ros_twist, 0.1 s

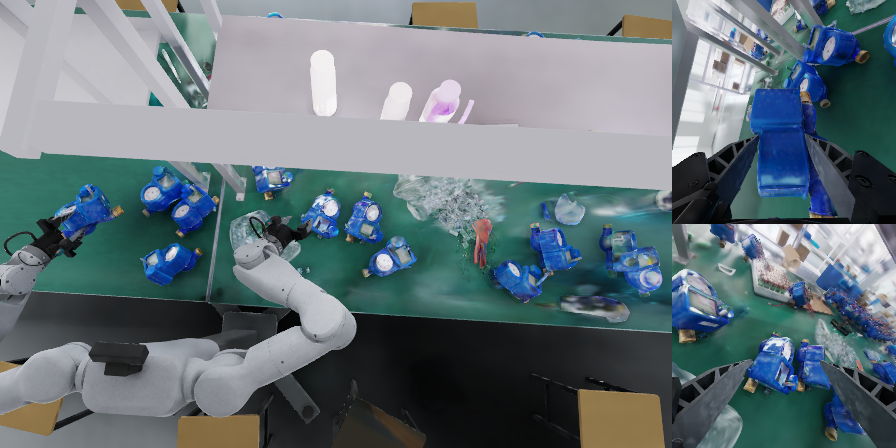R 458 -312 219, 67 -45 -59, -15 -86 49, 82. L 402 383 262, 80 -19 -57, -60 -26 -76, 56. Camera 196 -445 1433, 20 1 -98, 6 -100 0

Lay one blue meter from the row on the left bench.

right_twist: {linear: {x: 0.010, y: 0.058, z: -0.073}, angular: {x: -0.55, y: 0.00, z: -0.47}}
right_gripper: {position: 0.082}
left_twist: {linear: {x: -0.040, y: 0.227, z: -0.049}, angular: {x: -0.01, y: -0.04, z: 0.62}}
left_gripper: {position: 0.015}
